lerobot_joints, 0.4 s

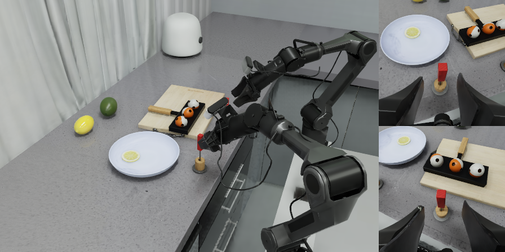R joints 40 58 -45 -23 36 33, 253 -137 130, 69 28 -67, 37 -93 0, 49. L joints -46 61 -48 31 37 -44, 258 121 128, 69 -26 -67, -36 -93 0, 48. Camera -17 925 747, 32 -77 -56, -92 -38 0
{"right_j1.pos": 40.1, "right_j2.pos": 57.8, "right_j3.pos": -45.4, "right_j4.pos": -23.2, "right_j5.pos": 35.6, "right_j6.pos": 32.6, "right_grip.pos": 50, "left_j1.pos": -46.1, "left_j2.pos": 61.0, "left_j3.pos": -47.7, "left_j4.pos": 31.4, "left_j5.pos": 37.2, "left_j6.pos": -44.4, "left_grip.pos": 48}

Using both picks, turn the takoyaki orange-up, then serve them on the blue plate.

{"right_j1.pos": 42.2, "right_j2.pos": 64.0, "right_j3.pos": -45.1, "right_j4.pos": -33.4, "right_j5.pos": 32.9, "right_j6.pos": 46.9, "right_grip.pos": 49, "left_j1.pos": -45.8, "left_j2.pos": 66.4, "left_j3.pos": -47.0, "left_j4.pos": 38.3, "left_j5.pos": 33.6, "left_j6.pos": -54.0, "left_grip.pos": 48}
